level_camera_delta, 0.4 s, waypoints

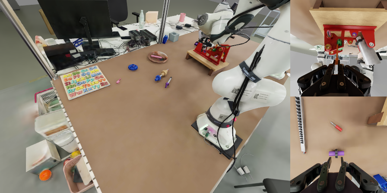R 688 569 1418, -15 97 18, -80 -1 -60, 38. L 629 392 979, 75 48 45, -54 6 84, 12. Camera 669, 5 76 65, 100 -7 0

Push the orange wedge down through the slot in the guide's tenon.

R500500500500500500499 L505494505507500499488
